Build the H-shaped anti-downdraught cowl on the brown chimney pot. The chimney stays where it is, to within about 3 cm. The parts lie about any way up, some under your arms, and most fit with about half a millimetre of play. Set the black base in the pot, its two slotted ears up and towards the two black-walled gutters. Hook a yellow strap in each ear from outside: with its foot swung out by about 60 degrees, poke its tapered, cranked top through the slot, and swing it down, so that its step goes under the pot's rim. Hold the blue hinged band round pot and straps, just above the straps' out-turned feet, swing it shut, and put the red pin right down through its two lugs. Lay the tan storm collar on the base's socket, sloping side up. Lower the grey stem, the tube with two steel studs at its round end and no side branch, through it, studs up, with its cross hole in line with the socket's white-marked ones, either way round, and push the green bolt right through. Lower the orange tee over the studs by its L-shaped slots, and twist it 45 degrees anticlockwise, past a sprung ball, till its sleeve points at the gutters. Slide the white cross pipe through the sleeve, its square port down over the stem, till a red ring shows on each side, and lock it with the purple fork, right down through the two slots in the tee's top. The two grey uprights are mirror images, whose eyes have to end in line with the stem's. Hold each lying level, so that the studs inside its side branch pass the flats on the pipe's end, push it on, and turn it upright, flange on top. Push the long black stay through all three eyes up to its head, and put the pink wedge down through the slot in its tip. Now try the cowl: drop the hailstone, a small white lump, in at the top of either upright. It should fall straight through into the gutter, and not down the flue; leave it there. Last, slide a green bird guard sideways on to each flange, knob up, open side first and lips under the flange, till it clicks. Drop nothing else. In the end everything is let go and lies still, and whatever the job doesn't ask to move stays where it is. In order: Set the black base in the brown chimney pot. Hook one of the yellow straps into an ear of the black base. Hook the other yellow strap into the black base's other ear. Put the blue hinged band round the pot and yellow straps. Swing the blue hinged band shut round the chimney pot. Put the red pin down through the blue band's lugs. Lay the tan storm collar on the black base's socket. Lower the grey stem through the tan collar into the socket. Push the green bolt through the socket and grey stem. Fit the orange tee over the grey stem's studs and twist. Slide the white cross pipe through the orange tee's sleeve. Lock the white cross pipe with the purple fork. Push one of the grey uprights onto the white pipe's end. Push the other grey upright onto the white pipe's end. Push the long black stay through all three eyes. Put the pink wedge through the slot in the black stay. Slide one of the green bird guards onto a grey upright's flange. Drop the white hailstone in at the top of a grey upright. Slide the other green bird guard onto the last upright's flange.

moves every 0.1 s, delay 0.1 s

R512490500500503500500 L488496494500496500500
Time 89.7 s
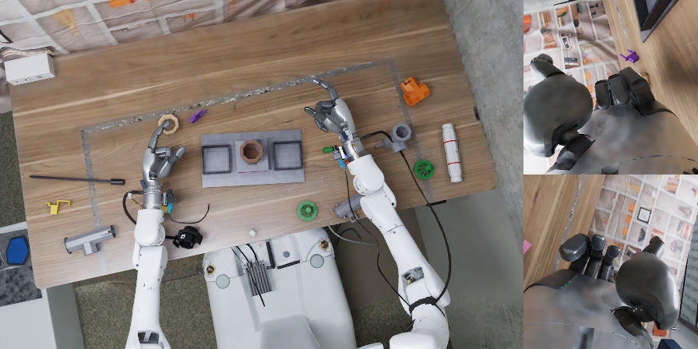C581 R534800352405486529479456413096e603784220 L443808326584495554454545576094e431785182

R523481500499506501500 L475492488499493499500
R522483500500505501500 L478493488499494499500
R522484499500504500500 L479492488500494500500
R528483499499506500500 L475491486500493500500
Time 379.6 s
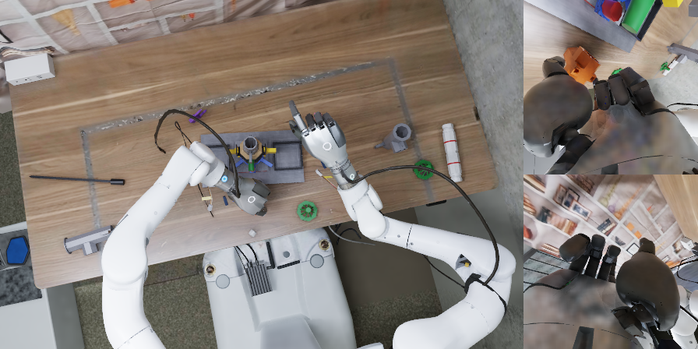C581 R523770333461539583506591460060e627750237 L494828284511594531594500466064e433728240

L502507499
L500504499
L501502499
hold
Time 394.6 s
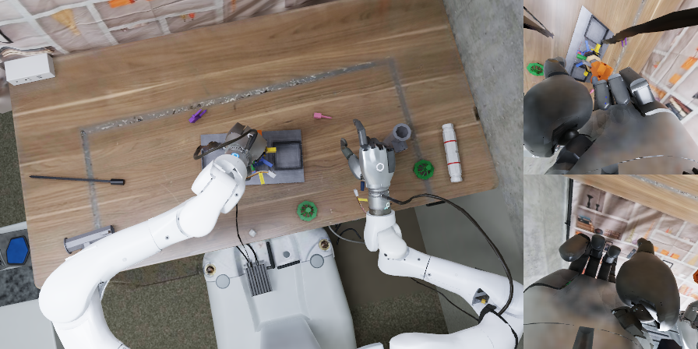C581 R563789324475550583462574444054e637753215 L491771301462592489520520596060e414710228

R534514492494509507500 L497510480494510499500
R535514492493509508500 L497511480494511499500
R534514492493509507500 L497511481494510499500
R533513492494509507500 L497511481494510498500
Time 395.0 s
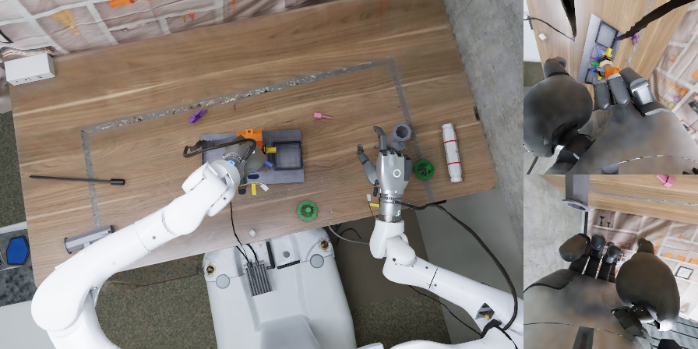C581 R576795321480556581448563443054e639754206 L490775293461591486534528590060e411711225

R533513492494509507500 L497512480495511497500
R533513493493509507500 L496513481495511497500
R534512493493509506500e500507472 L496515480495511497500
R533512493494509506500e498512468 L496517480495511497500
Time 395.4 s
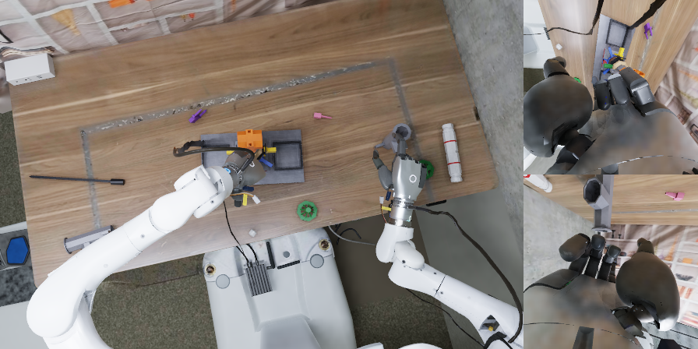C581 R589801318484562577435552444054e640755198 L489780285462591486549533581060e408714221

R535514492493510507500 L496518479495510497500
R535514492493510507500 L497520479496510496500
R534512493494510506500e495510474 L497523478496511495500
R532512493494509506500e492514473 L496524479496511496500
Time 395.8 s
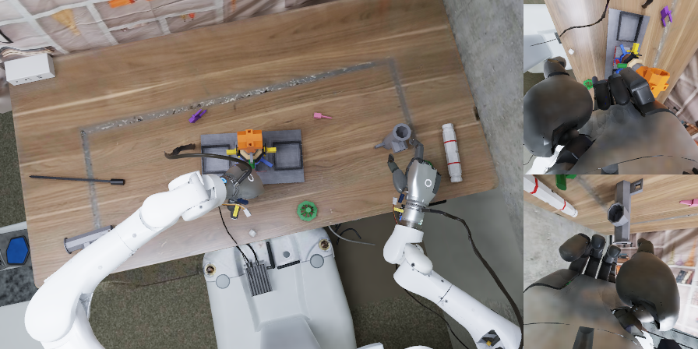C581 R602807315487567573424541449054e639758189 L488786277464592487562534570061e406717218

R534513493493510507500 L497521483497508497500
R535512493493510507500 L498518486497507497500
R532510494494509506500 L498516488498506497500
R533511494494510505500e491511486 L498510494499503498500
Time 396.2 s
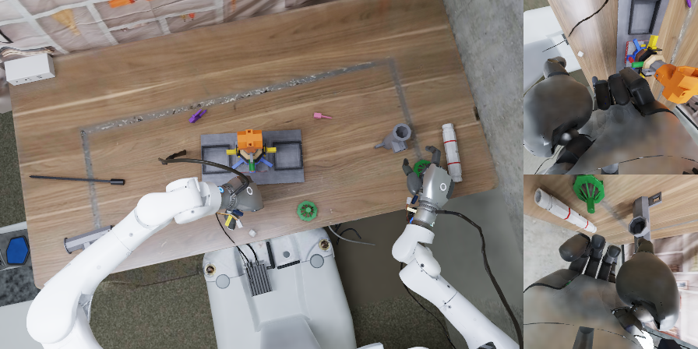C581 R614812312489573567415528456054e637762181 L487794270467593488572534561061e405721217

R535513494494510506500e490513487 L499503497
R533512494495510506500
R534511494495511506500
R534513494494511506500
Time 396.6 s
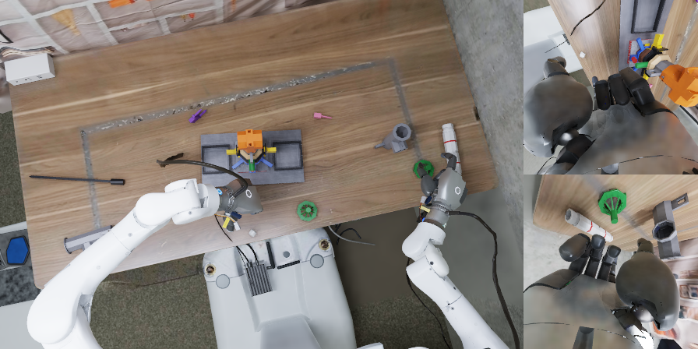C581 R626818309492578562408518465054e634765177 L487796269467594488573533559061e404722216

R533511495494510505500
R533510496495510505500
R530509496495509505500
R526508497496508504500
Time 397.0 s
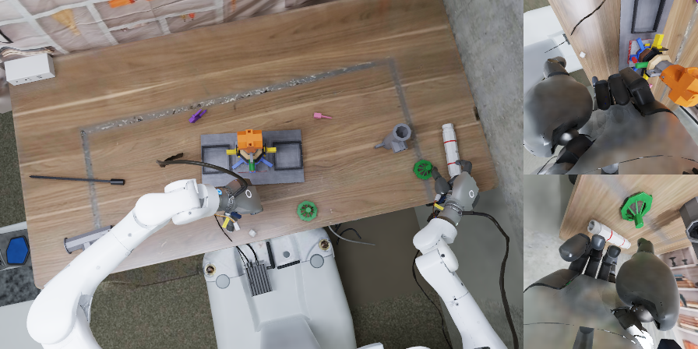C581 R639824306493583555403508477054e632767178 L487796269467594488573533559061e404722216

R521505498497507503500
R514504499498504502500
R511503500499503501500
R510503499499503501500
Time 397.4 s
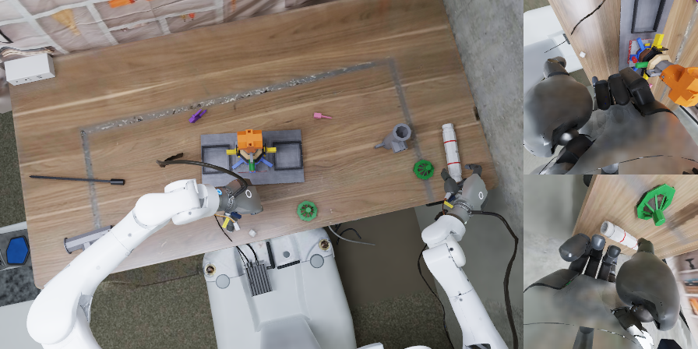C581 R646827305495585552401503485054e632768179 L487796269468594488573533559061e404722216

R509503499499503502500
R508502499499503502500
R508502499499503501500
R508502500499503501500
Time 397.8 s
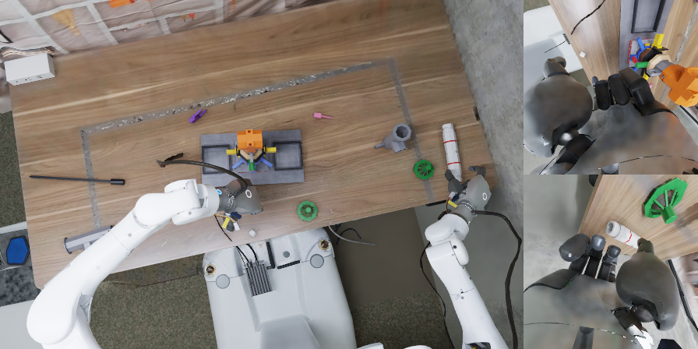C581 R649828304495586551401501488054e631769180 L487796269468594488573533559061e404722216

R507503500
R506502500499502501500e504496504
R503501500e504496503
R503497502
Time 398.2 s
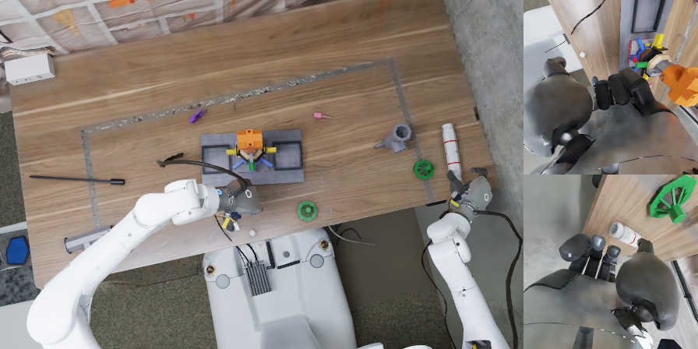C581 R651829304495587550400499491054e632769181 L487796269468594488573533559061e404722216

R502498501
R501498501
R501498501
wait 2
R500508504
R500516506500499500500
R499515504
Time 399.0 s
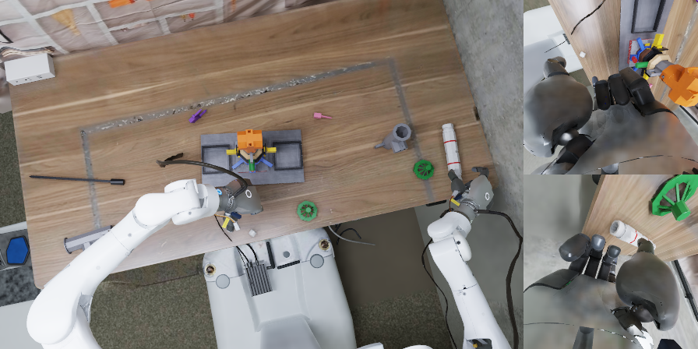C581 R652831305496587550400500492054e632769182 L487796269468594488573533559061e404722216

R499513503
R499512505
R499511504
R499509503
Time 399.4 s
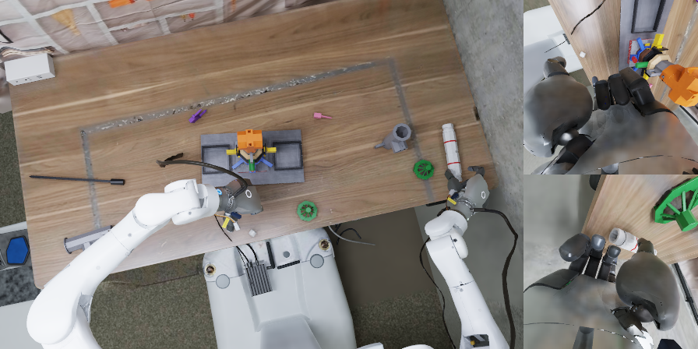C581 R652836306495587550400499491054e631770183 L487796269468594488573533559061e404722216

R499508503
R499508503
R499506502
R499507502500499500495
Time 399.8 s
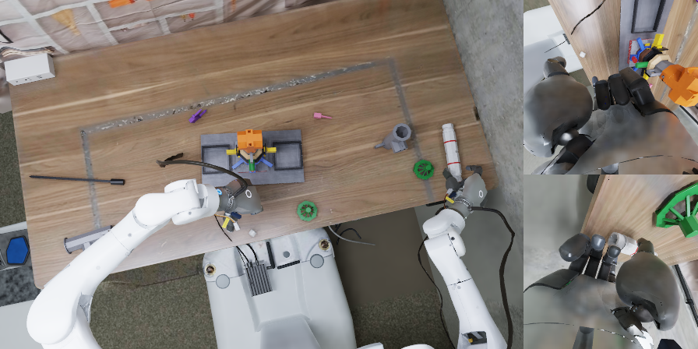C581 R652839307495587550400500491054e630771185 L487796269468594488573533559061e404722216

R500507502500499500495
R500506501
R499502501
hold
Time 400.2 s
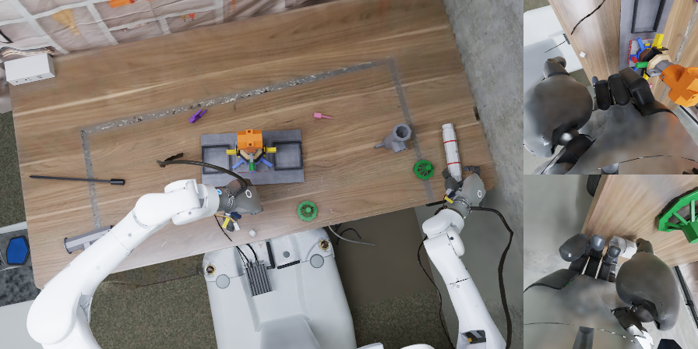C581 R652841307495587549400500490049e630771185 L487796269468594488573533559061e404722216

hold
hold
R499500501501500500460
R500500501501500500460
R500501500500500500471
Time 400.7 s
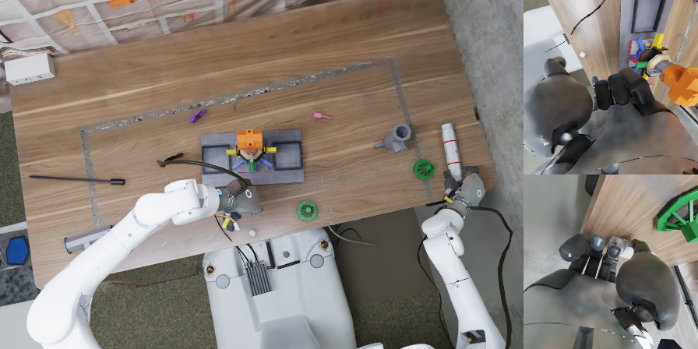C581 R651841308495587550401500490032e630771185 L487796269468594488573533559061e404722216

R501501500500500500471
R500501500500500500471
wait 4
R500490499
R500479499
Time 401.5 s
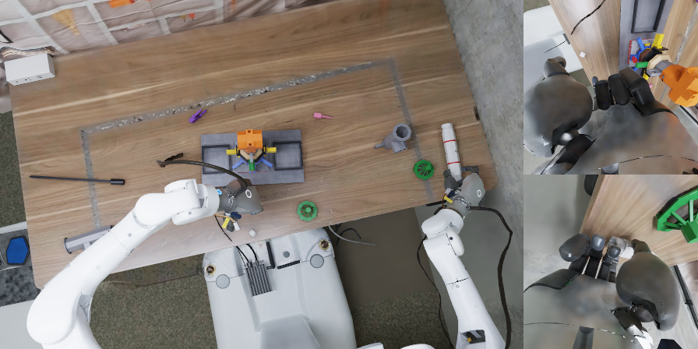C581 R651840308495587550401500490032e630771185 L487796269468594488573533559061e404722216

R501471502
R502470503
R501482502
R501491501
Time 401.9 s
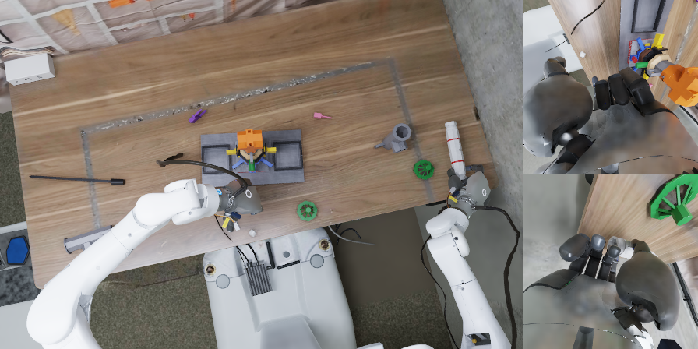C581 R651832307495587550401499490032e632769184 L487796269468594488573533559061e404722216

R501498500
R501498501
R501498501
R501498501
R501498501
R501498501
R501498501
hold
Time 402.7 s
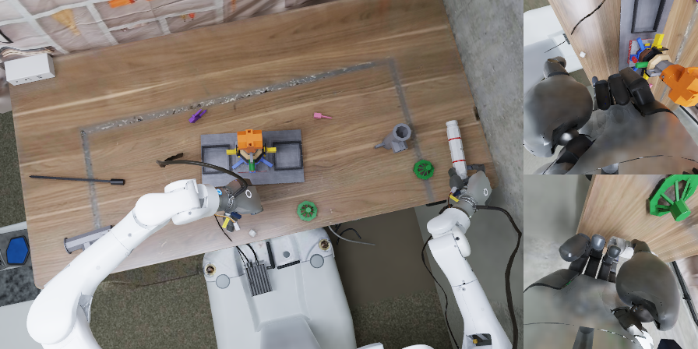C581 R651831307495587550401500490032e632768184 L487796269468594488573533559061e404722216

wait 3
R491490501500497504490
R482479503500493509490
R477468505501489511490
R475465505501487512490
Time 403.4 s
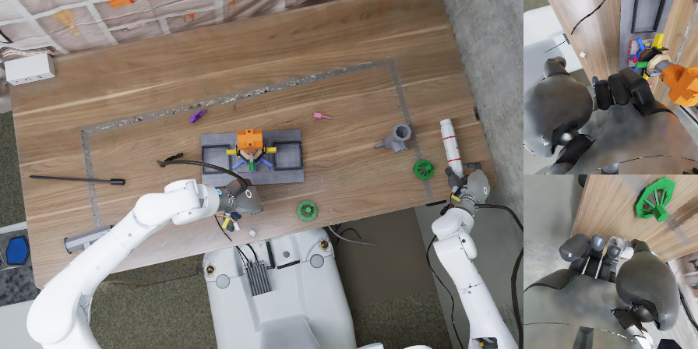C581 R646827308483586549402490483032e635765182 L487796269468594488573533559061e404722216

R474466504500485512490
R474467505500485511490
R474468505500485510490
R472469505500485510490
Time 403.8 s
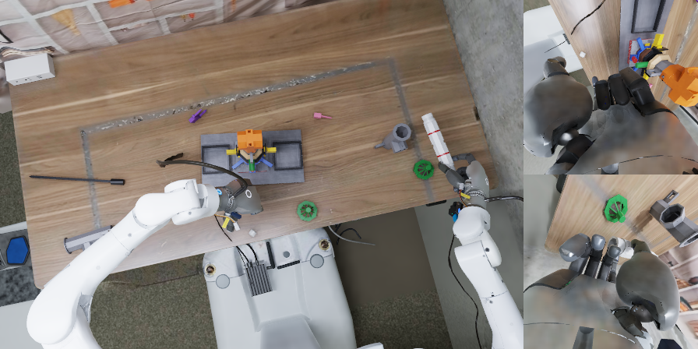C581 R634815310458581542411473463032e641754179 L487796269468594488573533559061e404722216

R472471505499484509490
R472474505499484508490
R472478506499484507490
R472480506499484507490
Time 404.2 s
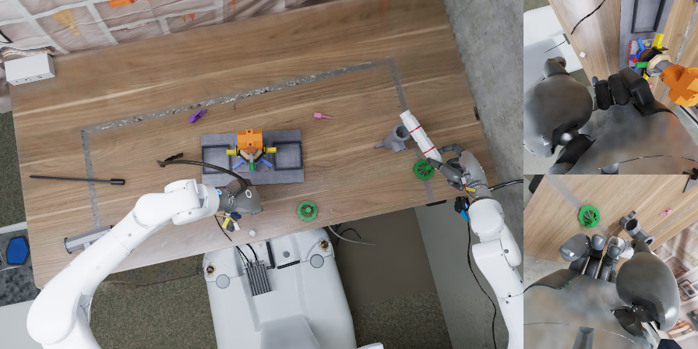C581 R620804312439574529426461445032e644747180 L487796269468594488573533559061e404722216

R483487504499490504490
R482488505499490503490
R474487505498486504490
R479487505499489504490
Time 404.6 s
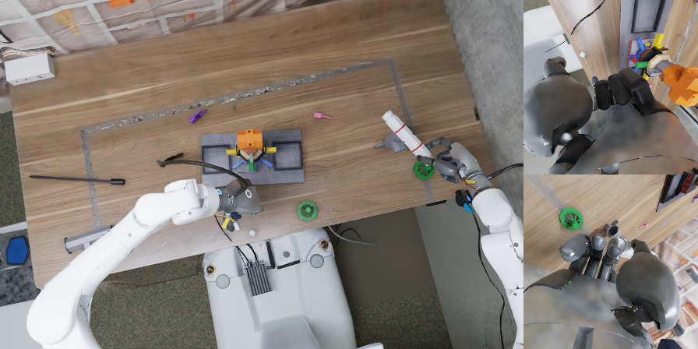C581 R611799313430570515440455433032e645743184 L487796269468594488573533559061e404722216

R480488506498489503490
R473488505497486503490
R476487506499488502490
R477488506498489501490
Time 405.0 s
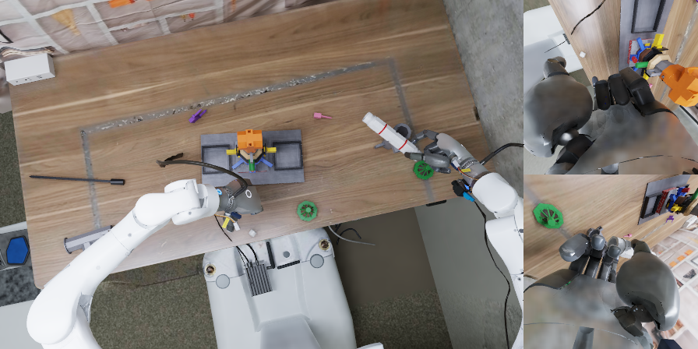C581 R601793315426567500456451425032e646739193 L487796269468594488573533559061e404722216

R472489505496487501490
R475489506498488500490
R476489506498488499490e495492527
R472490505496487499490e493487533
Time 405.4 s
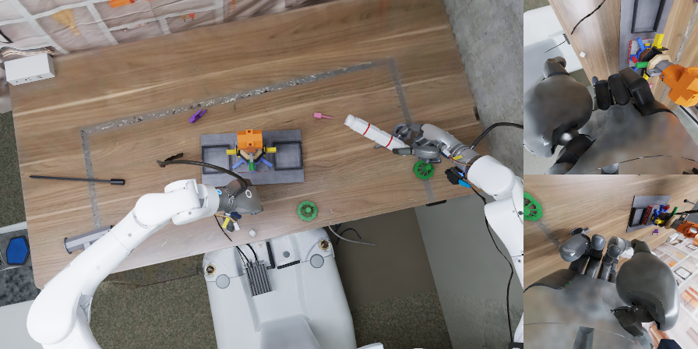C581 R591789316426566485469447421032e645733203 L487796269468594488573533559061e404722216

R473488507498488499490
R474489508497488498490
R471491506495487497490
R473489507497489497490
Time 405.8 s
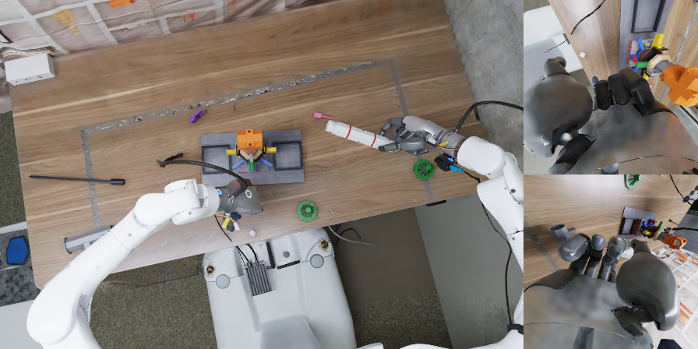C581 R580786318431566469482444419032e642729214 L487796269468594488573533559061e404722216

R466489509496487496490e485526541
R456489509494484495490e476537551
R450487510495484497490e471535554
R441485512494483496490e464525560
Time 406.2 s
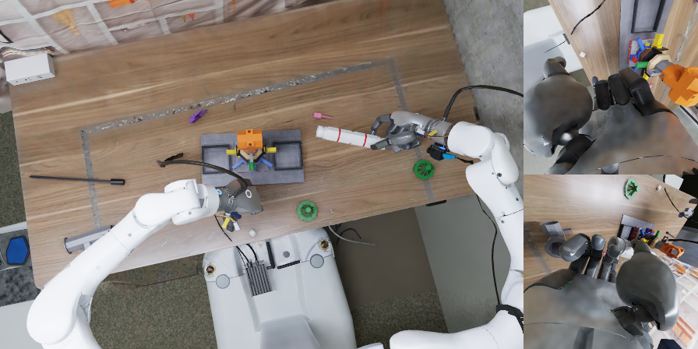C581 R574786319440567457488440421032e638734225 L487796269468594488573533559061e404722216

R441486512494484496490
R450489510495487496490
R460494508496491497490
R470499506497494497490e479488527
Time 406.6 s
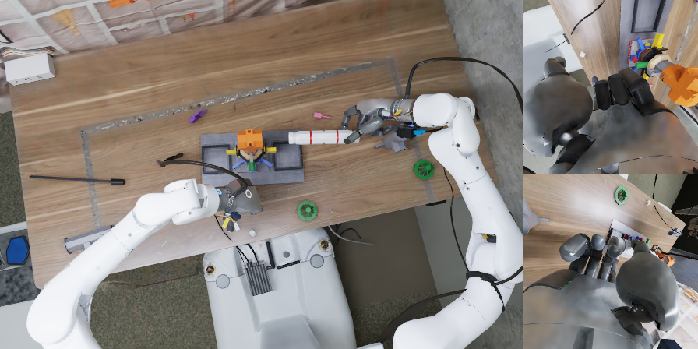C581 R556783322454567442499434425032e626740244 L487796269468594488573533559061e404722216

R475502504497495497490e484485522
R483502503497496496490
R486502502498496497490
R486500501
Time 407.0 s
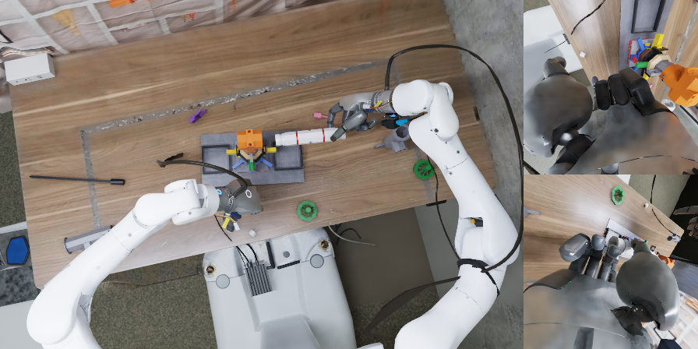C581 R548784323460566436500431428032e619736252 L487796269468594488573533559061e404722216

R488500500e498488505
R490500499e500486504
R494501500
R493500500
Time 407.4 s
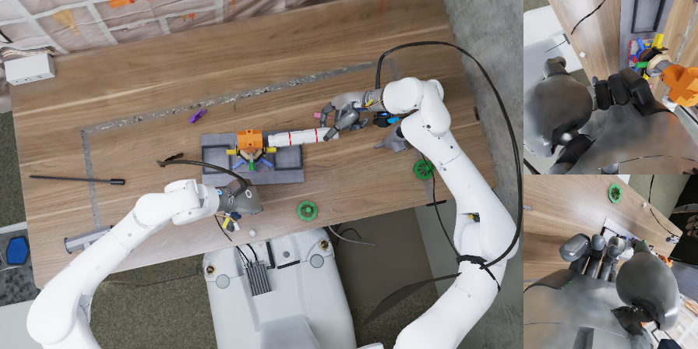C581 R544784323461566435501430428032e618733254 L487796269468594488573533559061e404722216

R491500499
R494499499e499492503
R497500500e500492502
hold
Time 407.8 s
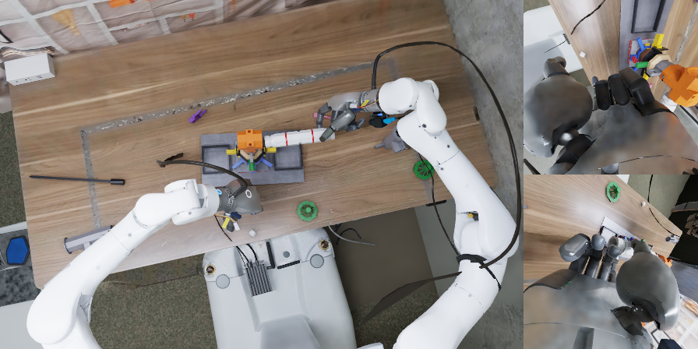C581 R541784323461566435501430428032e617732254 L487796269468594488573533559061e404722216

hold
hold
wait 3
R498501500498501504490
R498501499497502507490
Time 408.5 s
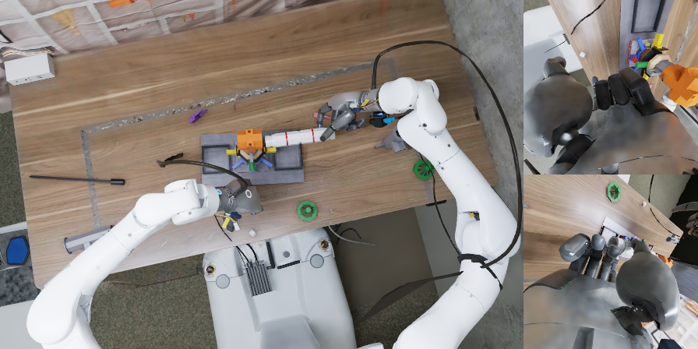C581 R541784323461565435502430428032e618731254 L487796269468594488573533559061e404722216

R499504500496502508490
R500504500496502508490
R500503500498502504490e503498498
Re503495499
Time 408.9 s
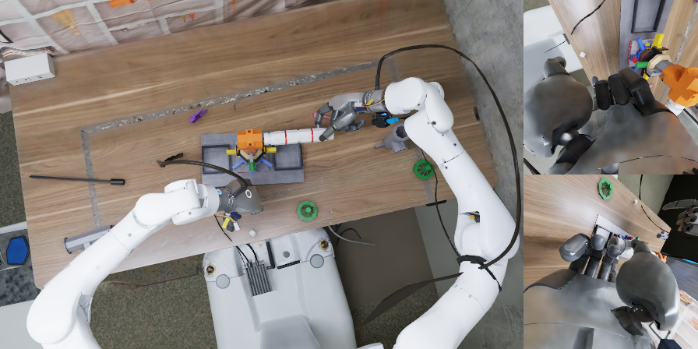C581 R540784323453558433507427432032e618733254 L487796269468594488573533559061e404722216

hold
hold
hold
hold
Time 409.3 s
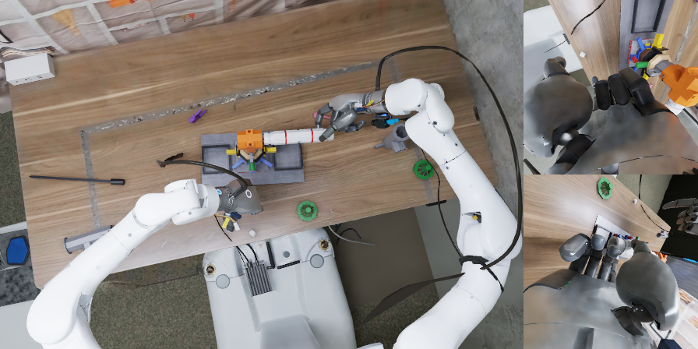C581 R541785323452558434507427432032e619732253 L487796269468594488573533559061e404722216

R498499500
R498499500502500500490
R498499500
hold
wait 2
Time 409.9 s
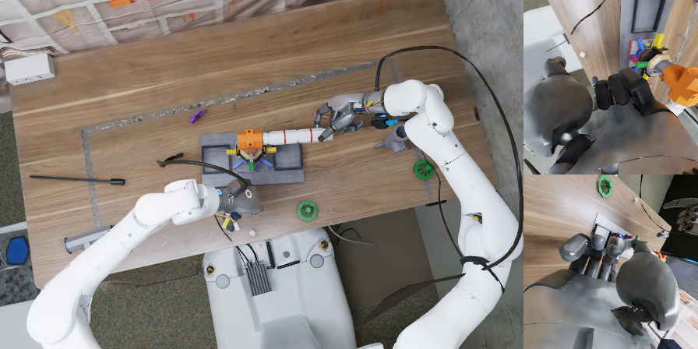C581 R540784323453559435507429430032e619732253 L487796269468594488573533559061e404722216

hold
hold
hold
hold
hold
hold
R501500500500500499490
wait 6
R497500499
R494500499
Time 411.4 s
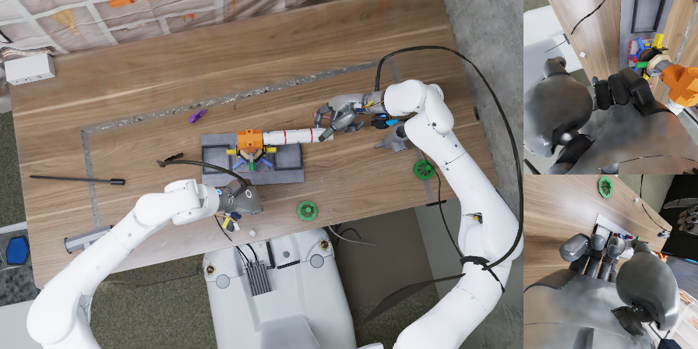C581 R540784323453559435506428430032e619732253 L487796269468594488573533559061e404722216

R492500499
R491500499
R491500500
R491500500e498494503
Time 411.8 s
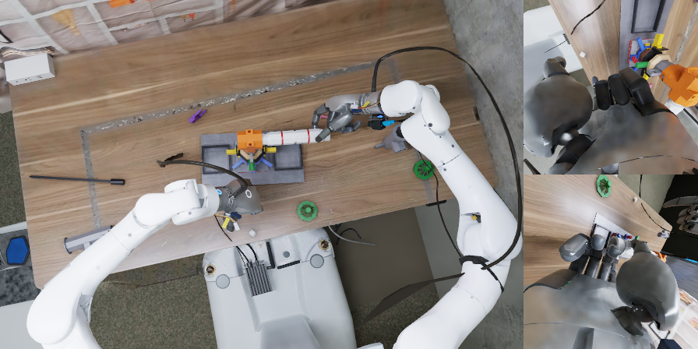C581 R538784323453559435506428431032e619732253 L487796269468594488573533559061e404722216

R493500500e500494502
hold
hold
hold
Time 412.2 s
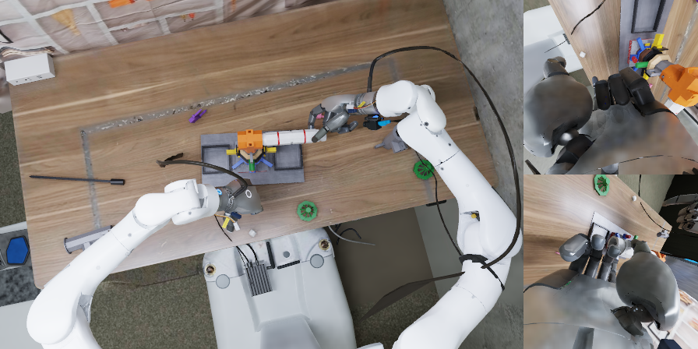C581 R536784323453559435506428431032e618731254 L487796269468594488573533559061e404722216

hold
R497500500
R494500500
R493500499
R492500499
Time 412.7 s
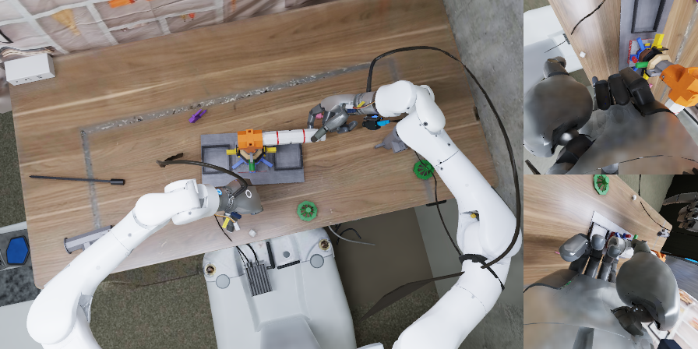C581 R535785323453559435506428430032e618731254 L487796269468594488573533559061e404722216

R491500499
R492500499
R492500499
R492500499e499494502
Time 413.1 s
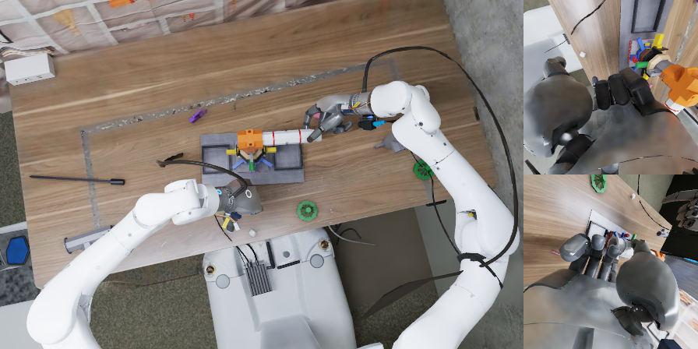C581 R533784323453559435506428430032e617731255 L487796269468594488573533559061e404722216

R493500499e499494502
R496501499
R497502499
R497502499
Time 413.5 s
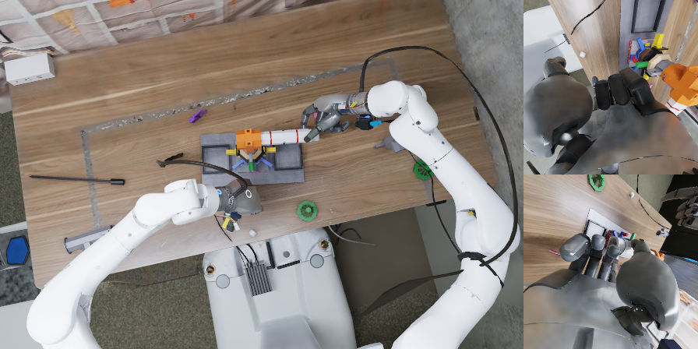C581 R531784323453559435506429430032e616729256 L487796269468594488573533559061e404722216

R497502498
R497502498
R497502498
R500500500
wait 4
